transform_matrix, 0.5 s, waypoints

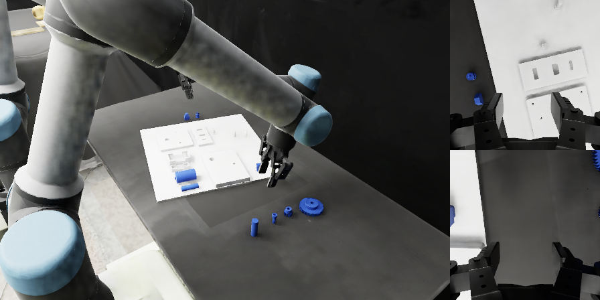R 544 -183 65, -22 10 -97, -31 -95 -3, 50. L 552 224 153, 17 -14 -98, -51 -86 3, 46. Camera 19 -702 660, 49 66 -57, 81 -59 0
right matrix: 0.928 -0.306 -0.215 0.544 -0.289 -0.952 0.104 -0.183 -0.237 -0.034 -0.971 0.065; gripper: 0.050
left matrix: 0.841 -0.513 0.173 0.552 -0.496 -0.858 -0.136 0.224 0.218 0.029 -0.976 0.153; gripper: 0.046

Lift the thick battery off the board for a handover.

right matrix: 0.818 -0.316 -0.480 0.405 -0.270 -0.949 0.165 -0.013 -0.508 -0.005 -0.861 0.070
left matrix: 0.841 -0.513 0.173 0.552 -0.496 -0.858 -0.136 0.224 0.219 0.029 -0.975 0.153
